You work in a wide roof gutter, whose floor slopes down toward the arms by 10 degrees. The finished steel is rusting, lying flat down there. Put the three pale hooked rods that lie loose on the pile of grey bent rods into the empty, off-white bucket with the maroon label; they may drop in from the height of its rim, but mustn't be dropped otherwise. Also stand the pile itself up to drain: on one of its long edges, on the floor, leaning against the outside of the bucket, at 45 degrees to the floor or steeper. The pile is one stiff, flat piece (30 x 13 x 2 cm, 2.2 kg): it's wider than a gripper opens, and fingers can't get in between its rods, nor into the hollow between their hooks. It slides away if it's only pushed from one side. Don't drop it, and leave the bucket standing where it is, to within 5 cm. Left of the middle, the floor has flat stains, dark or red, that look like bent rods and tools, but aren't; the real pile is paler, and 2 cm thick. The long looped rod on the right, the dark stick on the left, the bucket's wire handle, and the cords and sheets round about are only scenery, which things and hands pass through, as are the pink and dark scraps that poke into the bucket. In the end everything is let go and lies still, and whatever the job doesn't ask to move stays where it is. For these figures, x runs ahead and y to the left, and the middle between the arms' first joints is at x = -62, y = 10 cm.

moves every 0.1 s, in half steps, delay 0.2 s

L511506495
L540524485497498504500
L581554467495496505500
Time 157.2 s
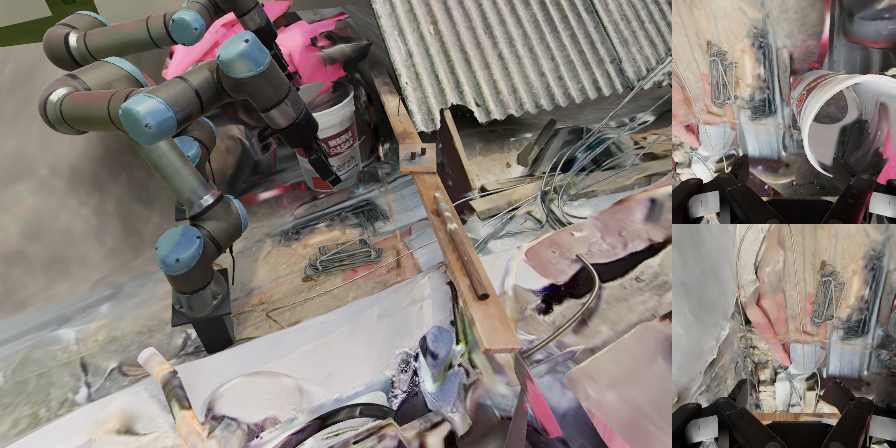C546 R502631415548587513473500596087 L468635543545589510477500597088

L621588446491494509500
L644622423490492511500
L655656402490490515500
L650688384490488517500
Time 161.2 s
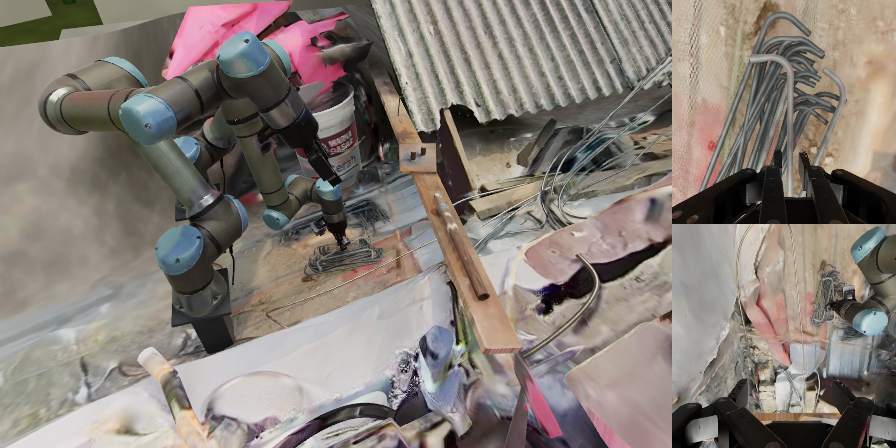C546 R502631415548587513473500596087 L510771482516599507454501589020

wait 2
L500502500
L502504502
L502506502
L500508502
L500506500
L500506502
L500506502
L500506502500500500480
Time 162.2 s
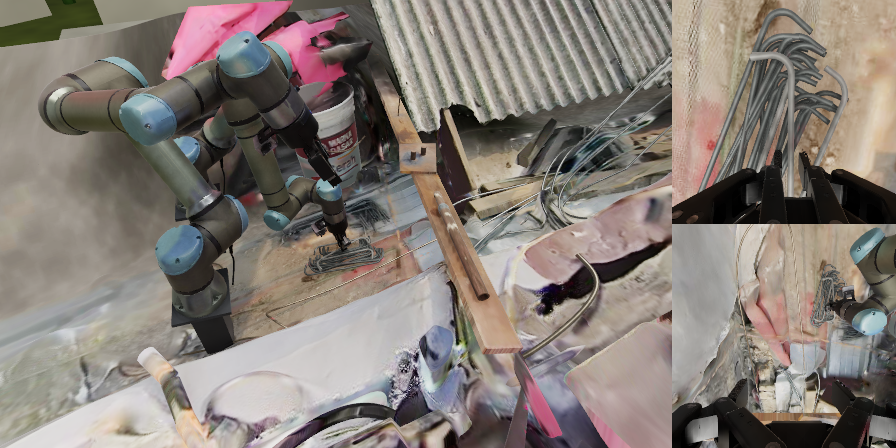C546 R502631415548587513473500596087 L510772482516598507454502589020

L498504500500500500480
L500502500500500500480
L498502502500500500494
L498502502500500500494
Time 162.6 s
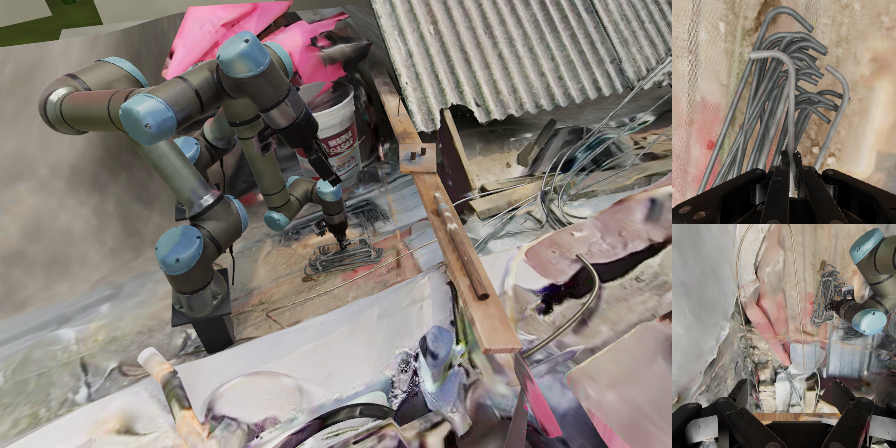C546 R502631415548587513473500596087 L510772482516598506454502589006

L498502502500500500494
hold
hold
hold
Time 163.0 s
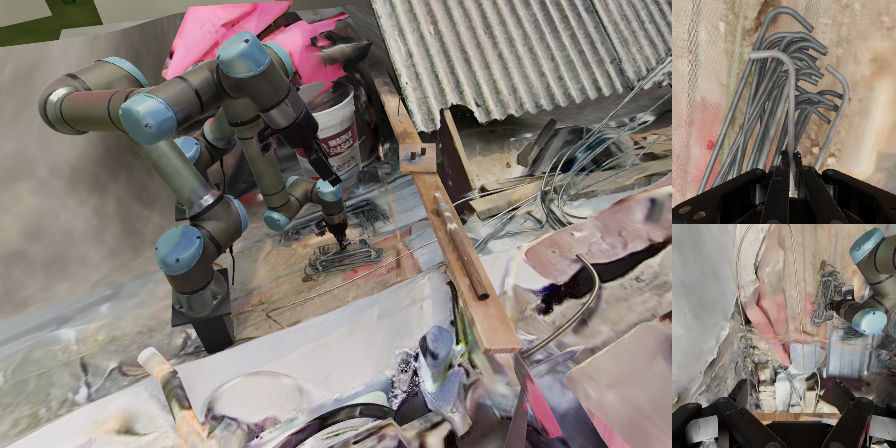C546 R502631415548587513473500596087 L510772482516598506454502589006

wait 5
L503492506
L514462518496504501494
L531416541492506501494
L546364561488510498494
L546324587487512494494
L537288612485516492494
L515260635484518488494
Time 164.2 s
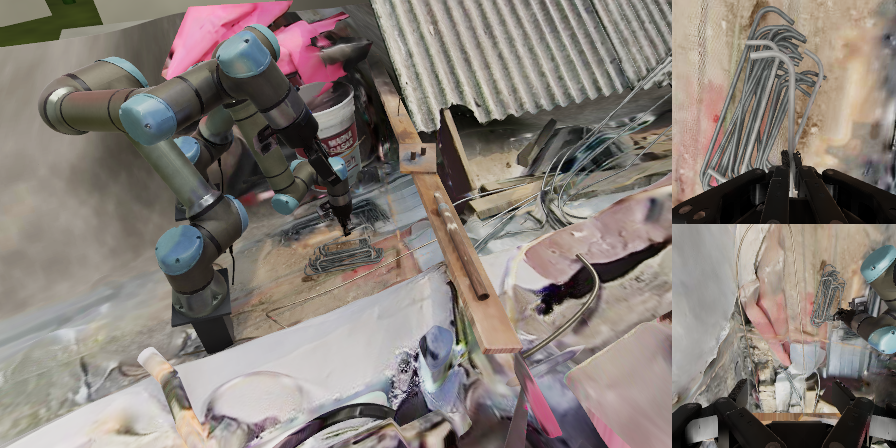C546 R502631415548587513473500596087 L515756491516599501458506590006

L487240648484518484494
L450234653485520480494
L460328595492512485494
L439334590494512483494
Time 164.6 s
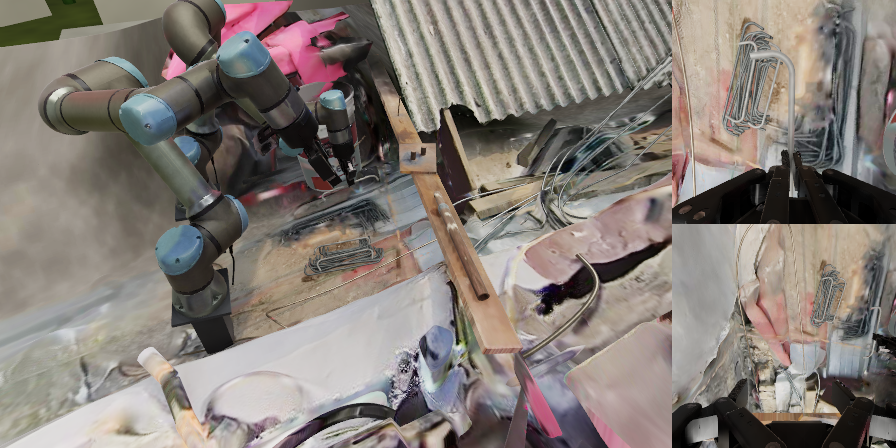C546 R502631415548587513473500596087 L516713516522597489469518593006

L411322591495512481494
L369268613496518473494
L365302582500516474494
L375342557501512478494
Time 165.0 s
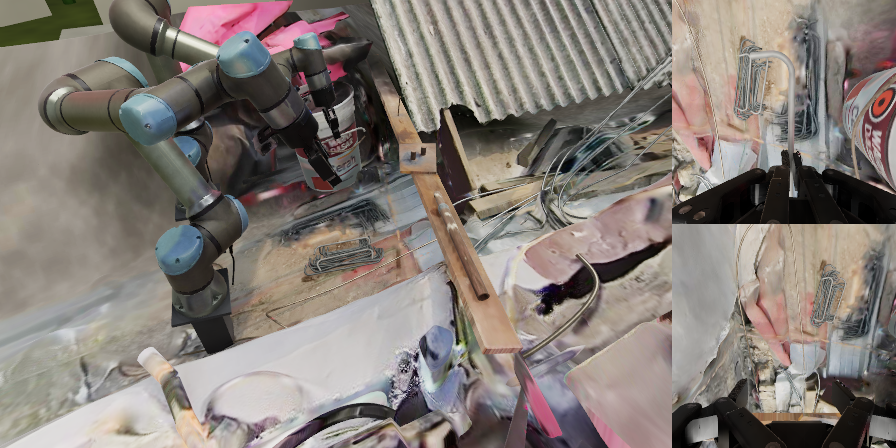C546 R502631415548587513473500596087 L499674537533592481482526595006

L398382536501508482494
L435428519502506488494
L471466508501504494494
L494490501
